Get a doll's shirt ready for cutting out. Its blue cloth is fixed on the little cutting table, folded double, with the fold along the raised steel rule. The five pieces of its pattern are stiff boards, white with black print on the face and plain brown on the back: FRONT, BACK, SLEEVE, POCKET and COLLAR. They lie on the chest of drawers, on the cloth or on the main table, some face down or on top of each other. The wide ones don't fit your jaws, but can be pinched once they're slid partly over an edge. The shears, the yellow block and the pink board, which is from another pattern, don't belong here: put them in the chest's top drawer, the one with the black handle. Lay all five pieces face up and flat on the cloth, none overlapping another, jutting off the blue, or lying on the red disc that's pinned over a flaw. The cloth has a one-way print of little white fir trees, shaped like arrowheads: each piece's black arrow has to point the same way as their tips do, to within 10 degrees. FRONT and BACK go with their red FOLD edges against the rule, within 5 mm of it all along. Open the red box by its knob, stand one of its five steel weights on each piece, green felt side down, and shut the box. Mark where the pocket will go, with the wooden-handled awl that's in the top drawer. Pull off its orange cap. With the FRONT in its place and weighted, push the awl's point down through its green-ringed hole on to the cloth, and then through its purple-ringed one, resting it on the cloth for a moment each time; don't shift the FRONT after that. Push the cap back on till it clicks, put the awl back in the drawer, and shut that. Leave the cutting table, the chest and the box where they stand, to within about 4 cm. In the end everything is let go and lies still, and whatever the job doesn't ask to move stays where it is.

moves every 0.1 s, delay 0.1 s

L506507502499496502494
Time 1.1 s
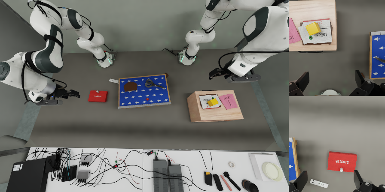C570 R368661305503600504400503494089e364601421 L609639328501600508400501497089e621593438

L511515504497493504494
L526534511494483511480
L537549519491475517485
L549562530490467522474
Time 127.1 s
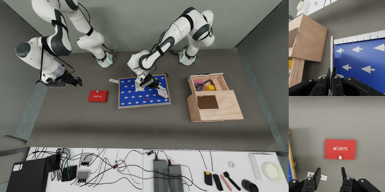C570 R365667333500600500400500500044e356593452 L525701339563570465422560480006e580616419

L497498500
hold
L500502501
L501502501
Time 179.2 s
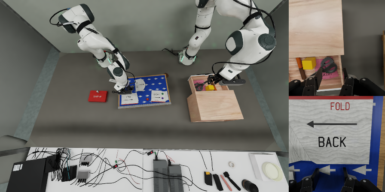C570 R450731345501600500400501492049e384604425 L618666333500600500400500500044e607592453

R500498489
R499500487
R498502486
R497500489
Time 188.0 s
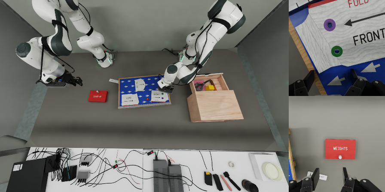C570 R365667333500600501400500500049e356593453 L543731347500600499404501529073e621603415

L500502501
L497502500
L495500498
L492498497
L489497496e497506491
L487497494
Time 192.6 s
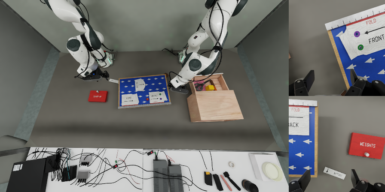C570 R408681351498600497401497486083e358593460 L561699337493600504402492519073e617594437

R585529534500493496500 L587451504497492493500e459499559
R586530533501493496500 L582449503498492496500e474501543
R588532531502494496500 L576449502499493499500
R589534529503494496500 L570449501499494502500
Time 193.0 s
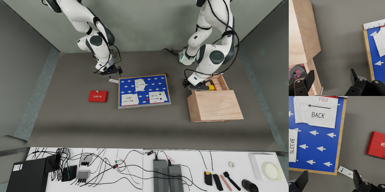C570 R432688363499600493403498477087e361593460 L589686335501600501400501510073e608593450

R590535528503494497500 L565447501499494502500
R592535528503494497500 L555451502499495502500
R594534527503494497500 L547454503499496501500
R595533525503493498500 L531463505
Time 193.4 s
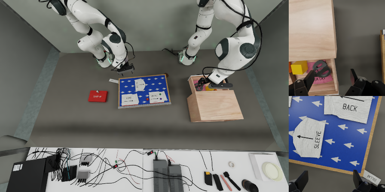C570 R456697375502600492405499470087e368593454 L612674332500600500400500501073e609592452

R594534523502493499500 L520471506500500500500
R594534522502493500500 L507480508
R595535522502493500500 L501486509
R595536522502493500500 L498489509
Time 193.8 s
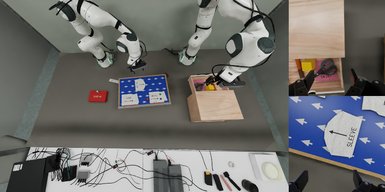C570 R482706386503600492408500462087e381596445 L619668331499600500400499497073e610592451

R596537522502494500500 L497490509500503500500
R596538522501494499500 L497490508500503500500
R597538522501494500500 L497490508500503500500
R596538523502494500500 L498490508
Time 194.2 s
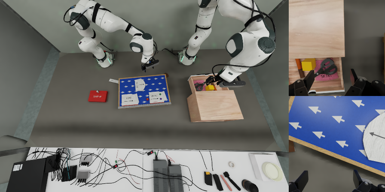C570 R507714396505599490411500454087e397605437 L619668332499600501400499498073e610592451

R596539523502494501500 L498492506
R594539522502494501500 L497495505
R593540520501495502500 L495498503
R580547513501496502500 L496501502
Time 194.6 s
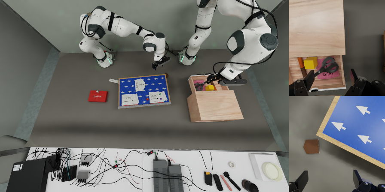C570 R533722408507599490416500446087e415620434 L619665333500600500400500500073e609592453

R568553506501497502500 L498504501
R547557496 L500505501
R530557488 L501505500
R517553483 L501503500
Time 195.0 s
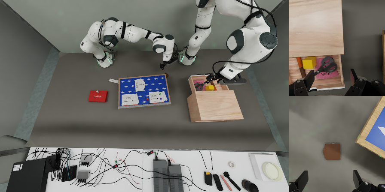C570 R551734414507599490418500443087e430639435 L618665334500600500400500500073e608592453

R509549482 L500502498
R506546483 L500500498
R505545485 L500500497
R505540486 L500500497
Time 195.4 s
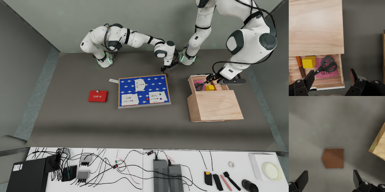C570 R554746413505599490417499444087e434650435 L619666334499600501400499500073e608592453

R505535487 L500500498
R504526488
R504518489
R503513489
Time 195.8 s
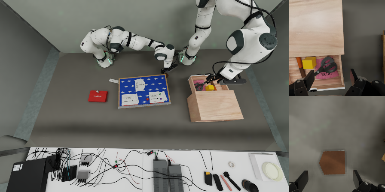C570 R555754412505599490417499444087e436655435 L619665333499600500400499500073e608592453

R502511489
R501511489
R500512489
R500512491
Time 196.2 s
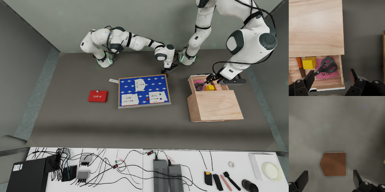C570 R555754411506599490417499444087e436656435 L619666333499600500400499500073e608592453

R500509494
R500505498
hold
R498497501
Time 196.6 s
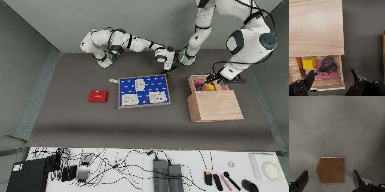C570 R556757409506599490418499443087e437659435 L619666333499600500400499500073e608592453

R498496502
R497497503
R497498504
R497499504
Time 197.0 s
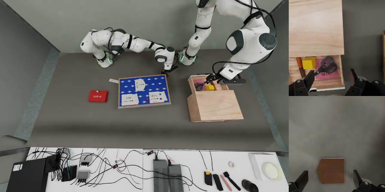C570 R556757408506599490418499443087e437660435 L619666333499600500400499500073e608592453

R497499503
R497499502
R497499502
R497499501
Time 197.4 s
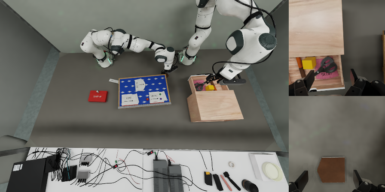C570 R556757409506599491418500443087e437660434 L618666333499600500400499500073e608592453

R497499501
R498499501
hold
hold
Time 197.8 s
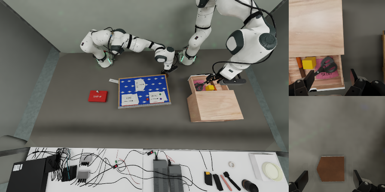C570 R555757409505599491418499443087e437659434 L619665333499600500400499500073e608592453

hold
hold
hold
hold
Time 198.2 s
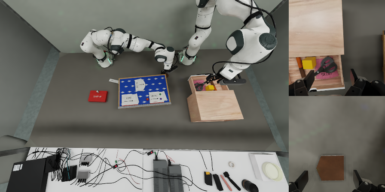C570 R555756409505599491418499443087e437658434 L619665333499600500400499500073e608592453

R502505500
R502510500
R503515500
R505520500500499499500
R506521499
R508520498
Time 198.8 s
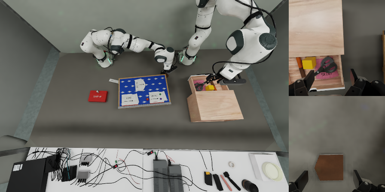C570 R554759410504600492418499443087e437659434 L619665333499600500400499500073e608592453

R509517497
R510514496
R510510496
R511508496498500497500
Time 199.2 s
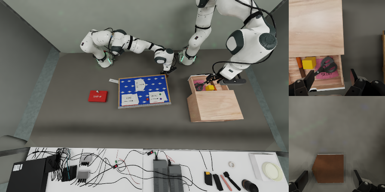C570 R553762411503600492418499443087e437661434 L619665333499600500400499500073e608592453

R511506496498500497500
R510506496
R509506496498500498488
R509506496498500498488
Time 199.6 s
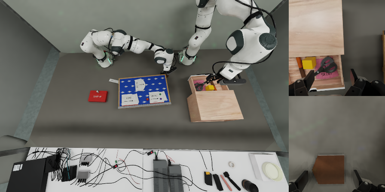C570 R554763410504600492418499443087e437661434 L619665333499600500400499500073e608592453

R509506496499500498484
R508504497499500499495
R506502499499499499492
R503500500
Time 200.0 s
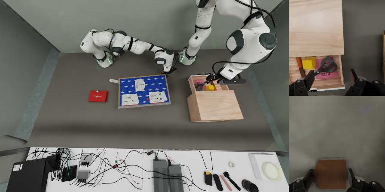C570 R556764409506599492418500443070e438664434 L619665333499600500400499500073e608592453

R500501501499500500493
R497502501
R497502500500500501460
R497502500500500501460
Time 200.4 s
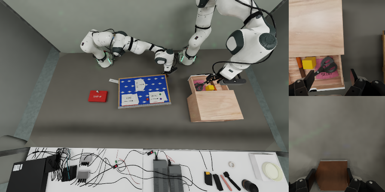C570 R557764409507599491418500442063e438665435 L619665333499600500400499500073e608592453

R496502500500500501460
R496502500500500501460
R496502500
R496502500
R496502500
R496502500
R496502500
R496502500
R496502500
R496502500
R496494501
R495487502
R494468504
R493450505
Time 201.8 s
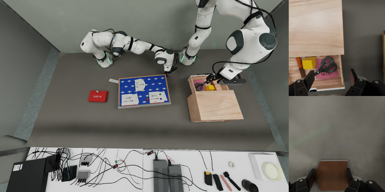C570 R557763409507599491418500442063e438664435 L619665333499600500400499500073e608592453

R491432507
R488421509
R484413507502504498490
R480409505504508494490
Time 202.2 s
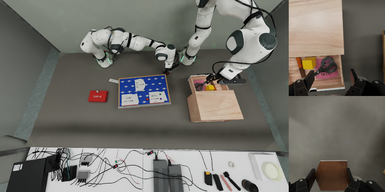C570 R558748410508599489419501442063e436655435 L619665333499600500400499500073e608592453

R475405500506514487490
R471402495507518482490
R464401491508520479490
R457402489509521478490
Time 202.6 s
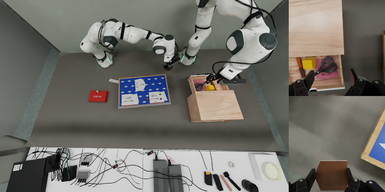C570 R559722408522597492414515452063e427636434 L619665333499600500400499500073e608592453

R448407485510522477490
R443413481511522476490
R435422473512522476490 L490502502499502503500
R429430467513521475490 L480503503499503507500
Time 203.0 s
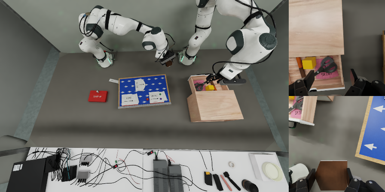C570 R552694400545589495414543473063e409614433 L619666333499600500400499500073e608592453

R433447469511517479490 L454507509497508516505
R438462473508513484490 L432509513495512524505
R447472479506511487490 L417511518493514530507
R455475482506510487490 L412511523492515532500
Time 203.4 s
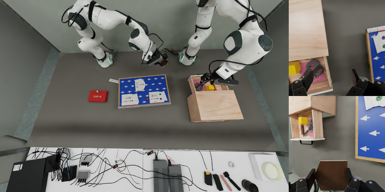C570 R536677388564577497423564496063e391602437 L604668334482598499402482508077e608592455

R458477481507509487490 L410511526489515532509
R457479479507509487490 L411510527488514532507
R456480476507509487490 L411510527486513532509
R456480476507509487490 L411510526485512532500
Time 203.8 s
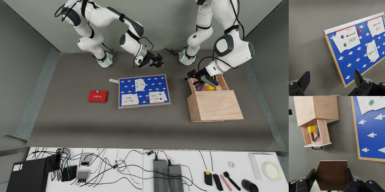C570 R527672380574567498434574510063e384598441 L575672340447585498418450526087e608592459

R448484470512509483490 L412510525483511532500e504500517
R457487480510506486490 L441506518487506522500e504500513
R448488470514507481490 L441506517487506522500
R448496469519508477490 L434504515486506526500
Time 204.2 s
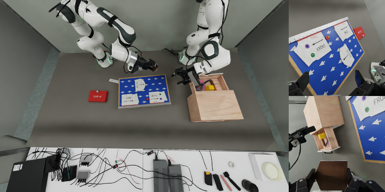C570 R516669369584554498449582525063e379596443 L550676347424565495439432542089e609592462

R446505467524509471490 L419505515483507531500
R450518469526508470490 L413511516482506533500
R457526474527507469490 L410515515482506532500
R470530482525504473490 L420513511485504529500
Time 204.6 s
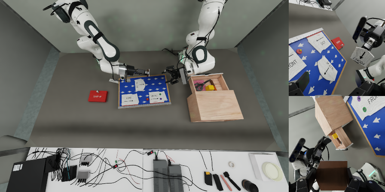C570 R501671358596528500476583550063e375596439 L526677353408538492465426558089e610592458

R481531487522503476490 L430510506487503526500
R491523491516502482490 L450505499490502520500
R496514495511502487490 L462498494492501516500
R499503499506501492490 L477491490495500511500
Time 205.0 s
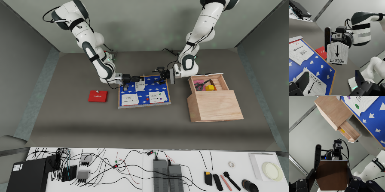C570 R494682353600506501495573568063e375600428 L507684359402516494484428568089e612593444

R500494500503501495490 L486487489496499508500
R500489501500501497490 L491485491497499506500
R500488500 L492485494497499505500
R499489501 L493485495498499504500
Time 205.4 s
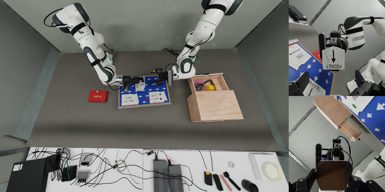C570 R494684353600502501498571571063e376602424 L504684357401511494488429569089e613594437

R499490502 L494487495498499504500
R499491502 L495489496498499503500
R498493503 L497493497
R498495503 L499497498
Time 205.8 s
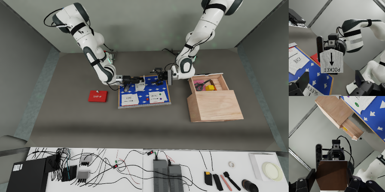C570 R495683352600500500500571571063e376602424 L503681356401509493489430570089e613594437

R497497503 L501499499
R497499503 L502500499
R497501503 L502501499
R498502502
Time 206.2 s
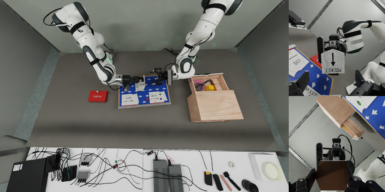C570 R494681352600500500500571570063e376601425 L503681356401508493489430570089e613594437

R499502502
hold
hold
hold
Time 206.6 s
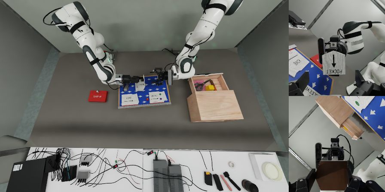C570 R494682353600500500500571570063e375601426 L503681356401508493489430570089e613594436

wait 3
L494501500
L487501500
L479502499
L472502496500500500500
L470502494
L470503493
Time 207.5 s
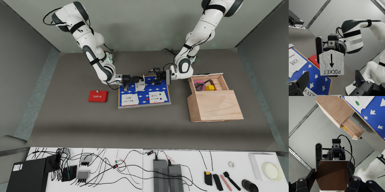C570 R494682353600500500500571570063e375601426 L498681357400507494491430571089e613595434

L474503492
L478503492
L484502493
L489501494
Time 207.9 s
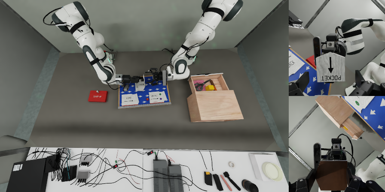C570 R494682353600500500500571570063e375601426 L492681356400507494491430571089e613597430

L493501495
L495501495
L495501496
L495500497
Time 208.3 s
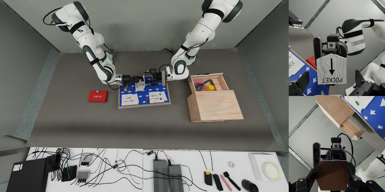C570 R494682353600500500500571570063e375601426 L491682356400507494491430570089e612597428

L496500498
L498500499
hold
L502501498
